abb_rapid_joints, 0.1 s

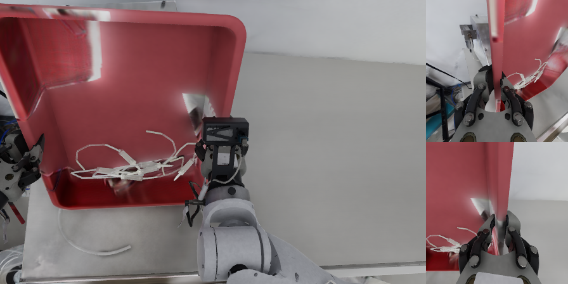R joints -48 -61 38 -120 -84 56 62, 518 -109 260, 96 -1 -28, 0 -100 2, 14. L joints 86 -48 -84 -120 37 4 -30, 491 217 223, 85 -42 -31, -38 -91 19, 3. Camera 304 14 862, 27 -17 -95, -4 -99 17
T_ROB_R: MoveAbsJ [-48.0,-60.8,37.5,-119.9,-84.5,56.4,62.2], vmax, fine, tool0;
T_ROB_R: g_MoveTo 14.5;
T_ROB_L: MoveAbsJ [86.0,-48.0,-83.9,-120.3,36.7,4.0,-30.1], vmax, fine, tool0;
T_ROB_L: g_MoveTo 2.8;

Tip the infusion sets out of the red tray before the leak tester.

T_ROB_R: MoveAbsJ [-57.9,-61.5,40.3,-122.8,-88.9,54.9,51.3], vmax, fine, tool0;
T_ROB_R: g_MoveTo 0.0;
T_ROB_L: MoveAbsJ [92.5,-48.7,-85.5,-121.8,41.6,1.0,-20.0], vmax, fine, tool0;
T_ROB_L: g_MoveTo 0.0;
